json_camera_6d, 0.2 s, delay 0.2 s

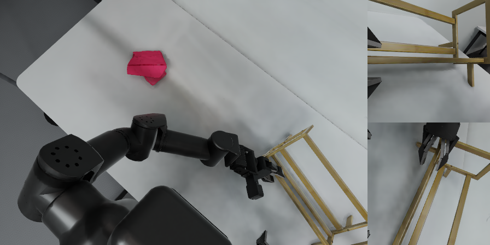R 332 390 843, 34 -58 74, 90 42 -9, 107. L 356 207 944, 81 40 43, -59 51 63, 41. Camera 1052, 0 -22 -98
{"right": {"position": [0.332, 0.390, 0.843], "rotation": [0.263, -0.698, -0.666, 0.902, 0.423, -0.087], "gripper": 0.107}, "left": {"position": [0.356, 0.207, 0.944], "rotation": [-0.029, 0.760, -0.649, -0.585, 0.513, 0.628], "gripper": 0.041}}

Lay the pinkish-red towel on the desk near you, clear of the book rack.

{"right": {"position": [0.332, 0.390, 0.843], "rotation": [0.263, -0.698, -0.666, 0.902, 0.423, -0.087], "gripper": 0.107}, "left": {"position": [0.291, 0.185, 0.904], "rotation": [0.010, 0.755, -0.655, -0.591, 0.533, 0.605], "gripper": 0.042}}
